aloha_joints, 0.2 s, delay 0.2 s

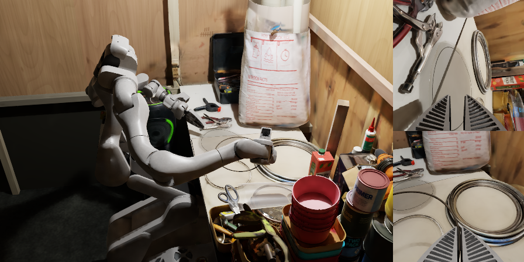R joints -44 -70 -19 -98 37 -30 67, 408 -217 200, 29 72 -63, 93 -37 0, 4. L joints 112 9 -42 -122 -102 68 7, 213 242 64, 73 -54 -41, 21 -39 90, 21. Base. Camera -45 -1510 1237, 11 82 -56, 99 -13 0
[1.948, 0.156, -0.737, -2.136, -1.778, 1.195, 0.114, 0.18, -0.771, -1.219, -0.333, -1.703, 0.644, -0.519, 1.175, 0.03, 0.000, 0.000, 0.000]

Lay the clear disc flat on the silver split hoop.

[2.010, 0.257, -0.710, -2.034, -1.905, 1.119, 0.115, 0.19, -0.771, -1.219, -0.333, -1.703, 0.644, -0.519, 1.175, 0.00, 0.000, 0.000, 0.000]
